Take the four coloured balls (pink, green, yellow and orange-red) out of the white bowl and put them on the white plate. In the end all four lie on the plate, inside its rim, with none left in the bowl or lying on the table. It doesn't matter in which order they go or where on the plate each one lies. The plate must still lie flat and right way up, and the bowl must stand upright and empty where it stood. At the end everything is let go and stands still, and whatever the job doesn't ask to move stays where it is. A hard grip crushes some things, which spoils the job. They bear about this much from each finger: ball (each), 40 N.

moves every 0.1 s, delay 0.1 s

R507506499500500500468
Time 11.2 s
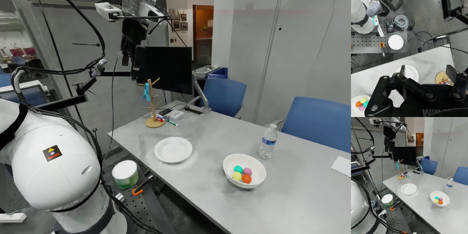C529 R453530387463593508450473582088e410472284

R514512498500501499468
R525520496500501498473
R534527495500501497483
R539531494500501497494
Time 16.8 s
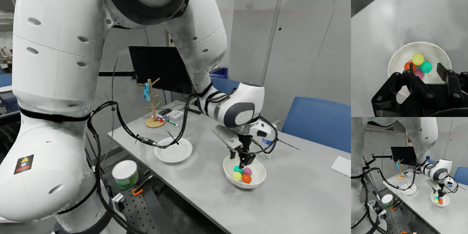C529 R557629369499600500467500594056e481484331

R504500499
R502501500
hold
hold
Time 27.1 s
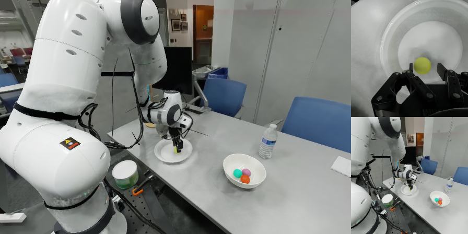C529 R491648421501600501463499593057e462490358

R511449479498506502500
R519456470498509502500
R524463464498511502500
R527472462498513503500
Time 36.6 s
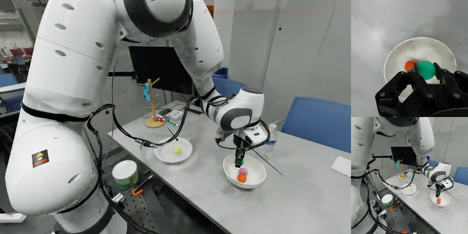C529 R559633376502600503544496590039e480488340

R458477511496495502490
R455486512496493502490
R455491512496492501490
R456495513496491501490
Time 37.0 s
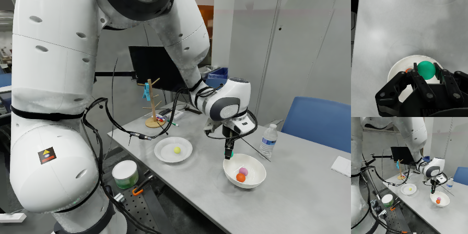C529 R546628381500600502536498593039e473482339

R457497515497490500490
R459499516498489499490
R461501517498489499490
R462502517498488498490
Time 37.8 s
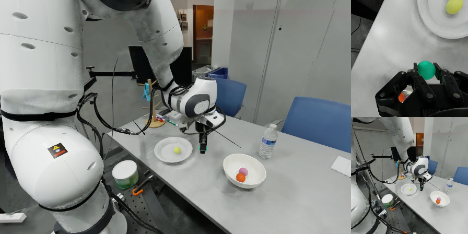C529 R519629393498600500510500599039e463478340

R464503519499485498490
R464503519500485498490
R464503520500485498490
R465504520500485498490
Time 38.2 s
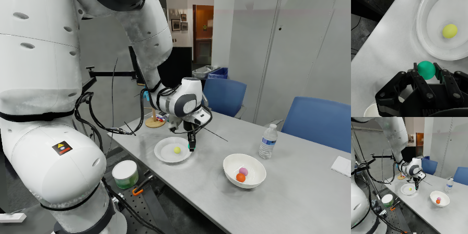C529 R506631400498600500495500600039e460477341

R465504520499485498490
R465506520499486498490
R465508521500487499490
R466512521500489499490
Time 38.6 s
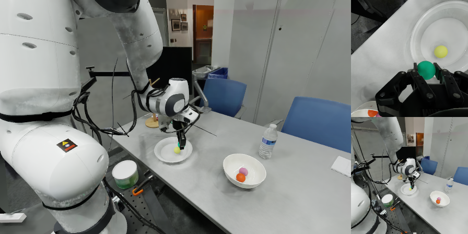C529 R493632406499600500480500598039e456477344

R467516521500490498490
R470523521499492498490
R471529521499494498490
R482525517
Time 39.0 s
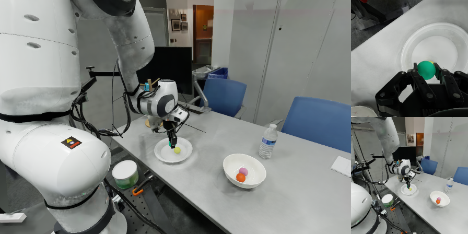C529 R482635410499600500470499595039e454479347

R490529514
R497531513
R501532513
R502528513
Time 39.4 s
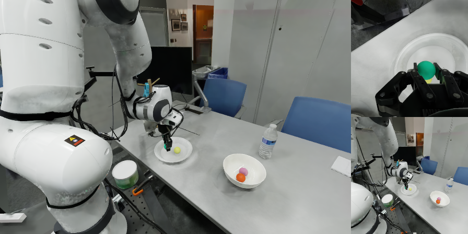C529 R477641411499600500468499595039e454482352

R503526513
R504523512
R505522511
R506520510
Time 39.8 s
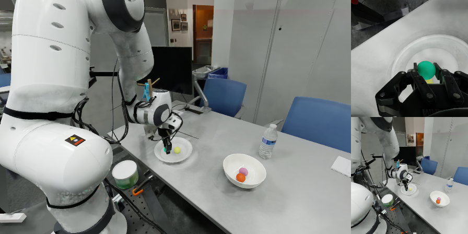C529 R477646412499600500468499595039e455485356

R506517510
R506517510
R506517510
R505516510
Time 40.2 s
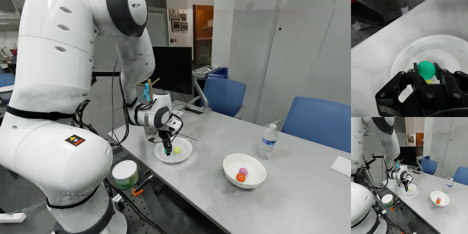C529 R477649412499600500468499595039e456487358

R505515509
R505514509
R505512509
R505510509
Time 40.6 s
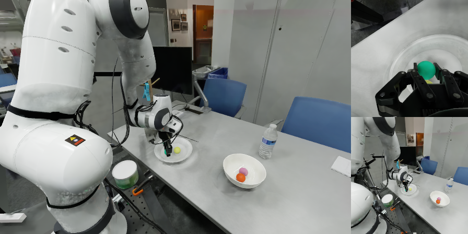C529 R477651412499600500468500595039e456488359

R505509509
R505509509
R505508507
R504507505
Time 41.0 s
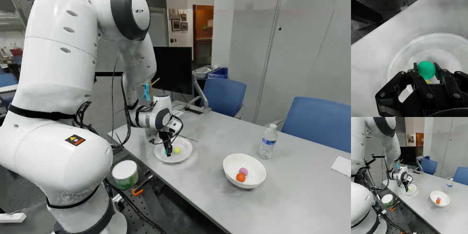C529 R477652414500600500469500595039e456490360

R503504502
R501501501
hold
R500498499
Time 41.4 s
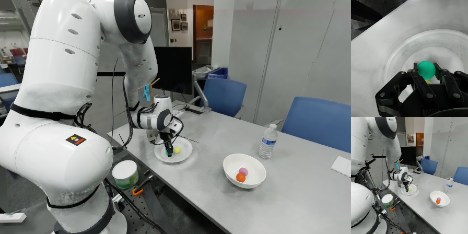C529 R478654415500600500470500595039e457491362

R499498499
R499498499
R499498499
R499498499
R500498499
R500498498
R500498498
R500497498500500500517
R500497498500500500517
R499497498500500500517
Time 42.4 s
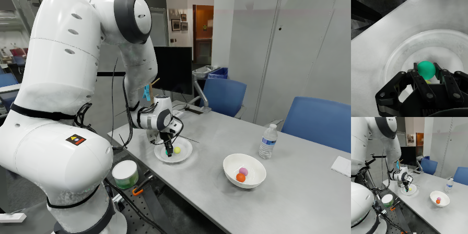C529 R478653415500600500470500595048e457491362

R499497498500500500508
R499490498
R499484498
R500470498
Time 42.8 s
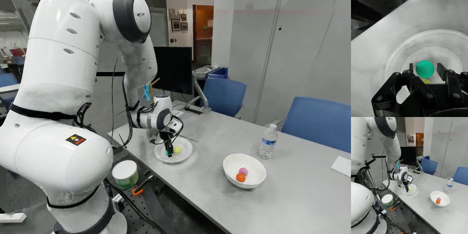C529 R478652415501600500470500595056e456489360

R500460497
R506454491
R512453486498499501500
R522459479498497502500
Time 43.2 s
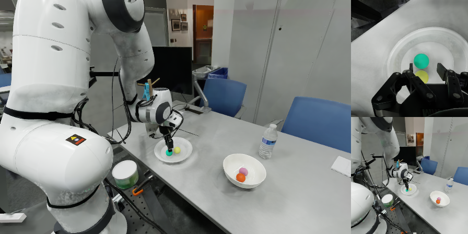C529 R480641415502600502470499596056e454483353

R530467474498496502500
R536476471498495502500
R537483471498495502500
R537488472497495502500
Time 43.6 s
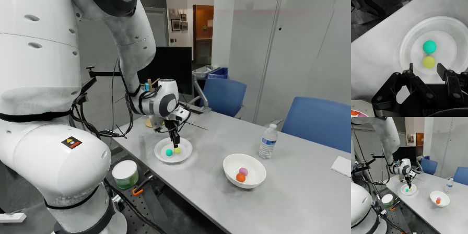C529 R491632409502600502468499595056e455478345

R537492473498494502500
R537494474498494502500
R538496474498494503500
R538497474498494503500
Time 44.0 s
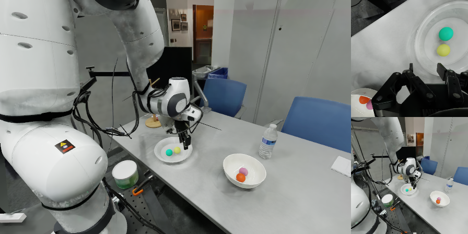C529 R503630401502600501465500594056e458476340

R539497475498494503500
R540497478499494503500
R541497480499494503500
R541497481499494503500
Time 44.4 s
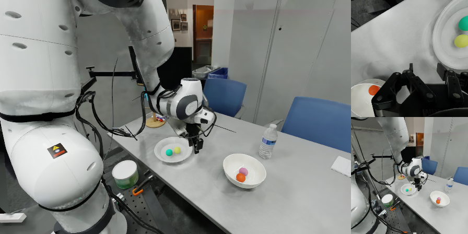C529 R515629392503600501461501592056e462476337

R542499481499494503500
R542500481499494503500
R543502481499494504500
R543504482499494504500
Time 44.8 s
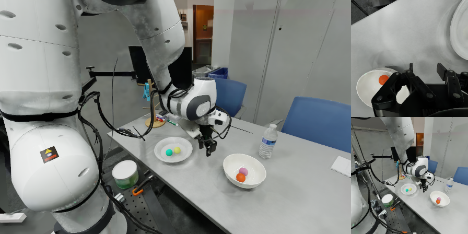C529 R528627385503600500457501590056e466477334

R544505482499494504500
R544506483500495504500
R545507483500495504500
R545507483500495504500
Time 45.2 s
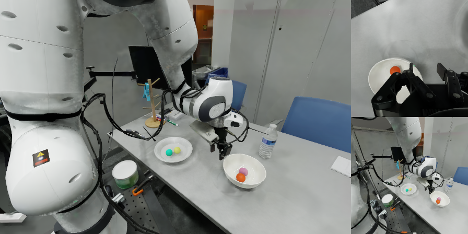C529 R540626377503600500453501588056e470478332

R544508483500495504500
R532508491500496504500
R529510493500497504500
R526510495500497504500
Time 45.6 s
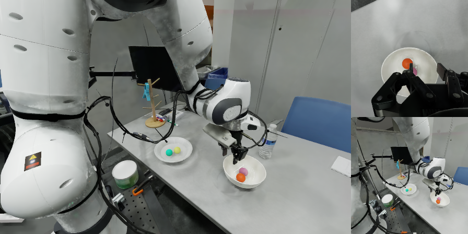C529 R551626371503600500451502587056e475480331

R526510495500498504500
R522510496500498504500
R520510496501498504500
R517511498501498504500
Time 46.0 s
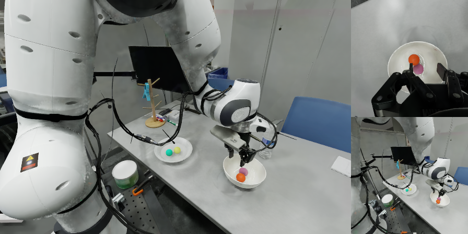C529 R557627368503600499451502587056e478482331

R515511499501498504500
R513511500501498503500
R511510502501498503500
R510511502501498503500
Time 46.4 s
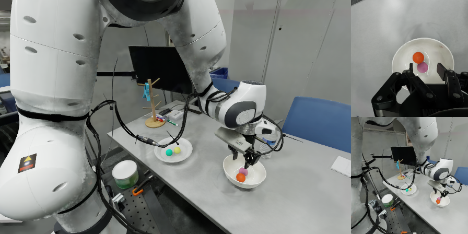C529 R560628366503600499451502587056e480483331

R510511502501498503500
R510511502501499504500
R509511502501499503500
R507511503501498503500
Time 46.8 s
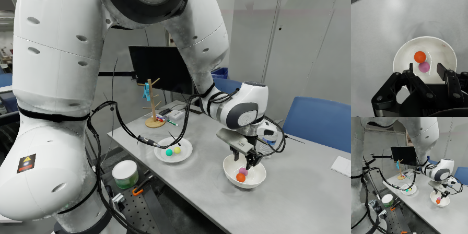C529 R561629366503600499451502587056e481484331

R505510503501498503500
R505509504501498503500
R505508504501498503500
R505508504501498503500
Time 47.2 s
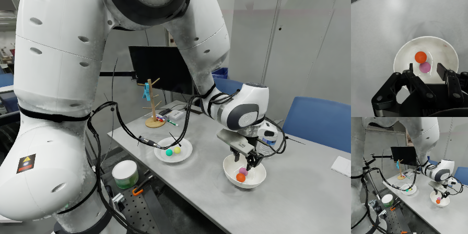C529 R561629366502600499451502587056e482485331

R505508504501498503500
R504507503501499503500
R503505503
R502503502
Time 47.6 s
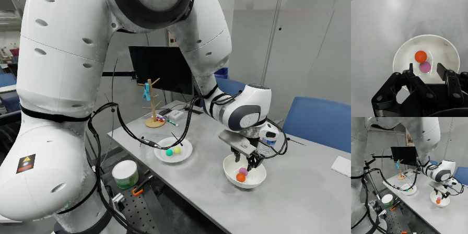C529 R562631366500600499450501586056e483486332

R500500502
R499499502
R498498501
R498498500
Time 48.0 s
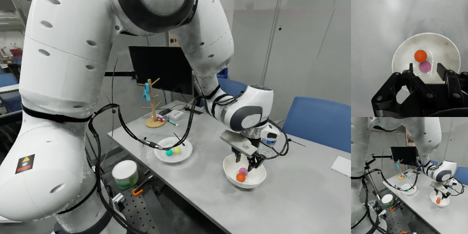C529 R563632367500600500449500586056e484487332

R498498499
R498498499
R498498499
R498498499
R498498499
R498498499
R498513498
R498526498
R499534498
R502539499
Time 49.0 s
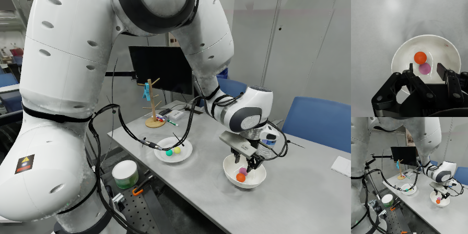C529 R561635366498600499450499586056e485488333

R505538501
R507534502
R509526504501499497500
R511522504501499497500
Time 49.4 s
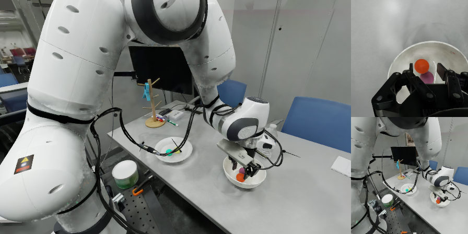C529 R559643365497600499450500587056e489492334

R511519504501499497500
R511518504501499497500
R511517504501499497500
R510517504501499497500
